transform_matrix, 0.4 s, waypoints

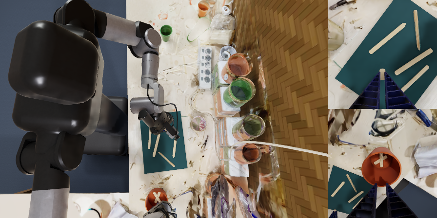R 286 -435 168, 0 0 -100, -79 -62 0, 20. L 316 -98 68, 30 -29 -91, -69 -72 0, 10. Camera 309 -190 1102, -1 19 -98, 100 4 0
right matrix: 0.618 -0.786 0.004 0.286 -0.786 -0.618 0.001 -0.435 0.002 -0.004 -1.000 0.168; gripper: 0.020
left matrix: 0.656 -0.692 0.303 0.316 -0.627 -0.722 -0.292 -0.098 0.420 0.002 -0.907 0.068; gripper: 0.010

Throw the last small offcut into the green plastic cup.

right matrix: 0.622 -0.783 0.003 0.286 -0.783 -0.622 -0.004 -0.436 0.006 0.000 -1.000 0.168
left matrix: 0.680 -0.690 0.250 0.311 -0.649 -0.724 -0.234 0.022 0.343 -0.003 -0.939 0.098; gripper: 0.000
